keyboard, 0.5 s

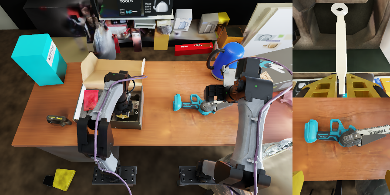R 292 618 358, 0 89 45, 100 2 -2, 93. L -131 777 340, -2 98 -17, 100 1 -5, 7. Camera 923, -2 87 49, 100 2 0

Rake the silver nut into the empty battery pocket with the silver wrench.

L> d2 r20 w24 i5 x2
